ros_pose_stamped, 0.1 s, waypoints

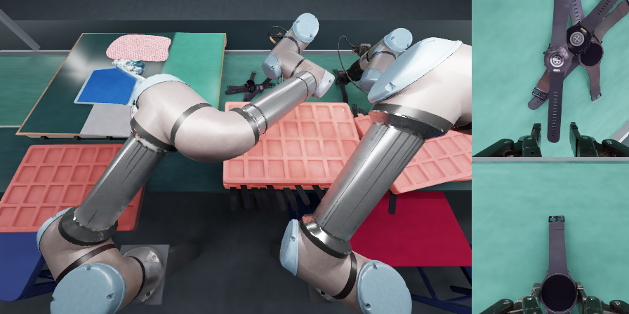R 827 -556 3, 38 0 -92, -1 -100 0, 42. L 829 -200 71, 48 5 -88, 57 74 36, 36. Camera 120 0 649, 40 0 -91, -1 -100 0
right_pose: {position: {x: 0.8267, y: -0.5562, z: 0.0031}, orientation: {x: -0.981, y: 0.006, z: -0.194, w: 0.000}}
right_gripper: {position: 0.0422}
left_pose: {position: {x: 0.8293, y: -0.1999, z: 0.0706}, orientation: {x: 0.343, y: 0.905, z: 0.112, w: 0.223}}
left_gripper: {position: 0.0361}

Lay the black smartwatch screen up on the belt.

right_pose: {position: {x: 0.8257, y: -0.5542, z: -0.0026}, orientation: {x: -0.981, y: 0.005, z: -0.192, w: 0.001}}
right_gripper: {position: 0.0024}
left_pose: {position: {x: 0.8310, y: -0.2000, z: 0.0678}, orientation: {x: 0.343, y: 0.906, z: 0.114, w: 0.223}}
left_gripper: {position: 0.0365}
